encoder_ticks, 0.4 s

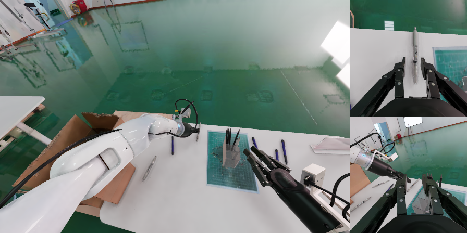R joints 20 -54 -7 73 -35 -46 -15, 481 -129 233, 78 63 -7, 59 -76 -26, 31. L joints -83 77 64 -39 123 39 -115, 659 102 46, 55 -23 -80, -1 -96 27, 30. Camera 215 21 707, 61 26 -75, 25 -96 -12
2275,1434,1966,2883,1652,1521,1879,31,1100,2923,2771,1608,3453,2490,735,30

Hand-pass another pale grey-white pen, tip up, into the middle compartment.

2341,1463,1903,2853,1648,1512,1968,32,1110,2980,2756,1734,3399,2429,827,16
